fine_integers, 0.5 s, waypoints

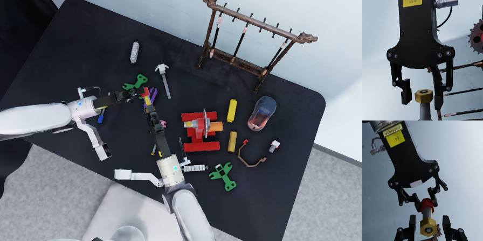R 456 77 307, 65 73 20, 2 -28 96, 40. L 494 127 316, 67 -73 16, 28 4 -96, 24. Camera 321 -96 1029, 21 11 -97, 48 -88 0
45624,7665,30732,7906,15784,20944,3990,49412,12652,31601,-4196,16139,-17385,2362

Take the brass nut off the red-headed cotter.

45785,7620,30541,7926,15819,20892,0,49406,12648,31618,-4195,16133,-17392,0
